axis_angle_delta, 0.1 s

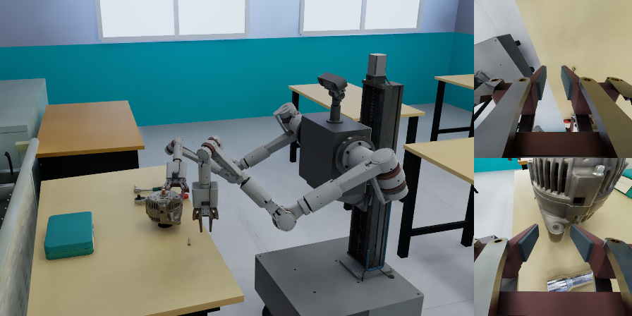R 692 -152 56, 27 79 -55, 95 -32 0, 51. L 656 178 98, -7 -26 -96, 96 -27 0, 24. Base. Camera 1075 1646 913, -32 -88 -34, -94 34 0

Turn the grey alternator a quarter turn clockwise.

right gripper: 4.9
left position: 0.0 0.0 0.0; rotation: -0.98 -0.14 0.12 0.1; gripper: 2.5
base: 0.0 0.0 0.0
